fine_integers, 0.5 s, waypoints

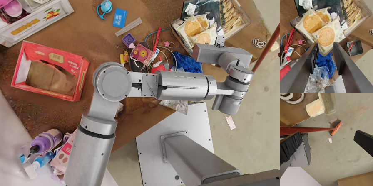R 412 -525 82, -3 0 -100, 2 -100 -1, 96. L 474 -69 223, 42 -21 -88, -28 -96 9, 26. Camera 342 293 960, 0 -8 -100, -16 -98 8
41247,-52515,8242,-31361,-292,410,9598,47444,-6904,22302,28794,-3789,6895,2557

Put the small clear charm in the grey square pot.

41247,-52515,8242,-31361,-292,410,9596,47077,-3193,25778,28814,-3630,6929,2521
